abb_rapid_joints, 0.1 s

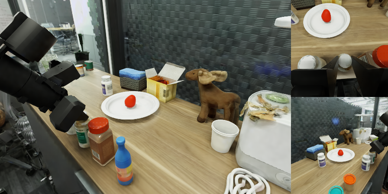R joints -3 84 49 -15 0 0, 381 -19 94, 64 -3 -77, -5 -100 -1, 22. Camera 252 -370 308, 65 62 -45, 69 -72 -1
MoveAbsJ [-2.7,84.5,48.8,-14.6,0.1,0.3], vmax, fine, tool0;
g_MoveTo 22.5;

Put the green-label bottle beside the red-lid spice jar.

MoveAbsJ [-2.6,84.4,48.2,-13.7,0.5,0.2], vmax, fine, tool0;
g_MoveTo 45.6;
